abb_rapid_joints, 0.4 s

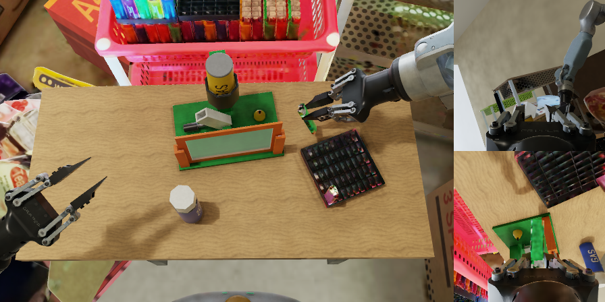R joints -107 -49 45 94 -91 -12 49, 469 -146 642, 4 72 -69, -99 14 10, 21. L joints -74 50 114 -128 -47 -25 50, 311 178 809, 54 -82 22, -72 -58 -38, 33. Camera 136 -29 1364, 34 4 -94, -1 -100 -4
T_ROB_R: MoveAbsJ [-107.4,-49.2,44.7,93.9,-90.9,-12.4,49.0], vmax, fine, tool0;
T_ROB_R: g_MoveTo 20.6;
T_ROB_L: MoveAbsJ [-73.9,49.9,114.3,-128.2,-47.4,-24.9,50.0], vmax, fine, tool0;
T_ROB_L: g_MoveTo 32.8;

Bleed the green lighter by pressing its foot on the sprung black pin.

T_ROB_R: MoveAbsJ [-123.4,-48.9,55.1,81.3,-85.0,-27.4,56.1], vmax, fine, tool0;
T_ROB_R: g_MoveTo 0.0;
T_ROB_L: g_MoveTo 33.6;
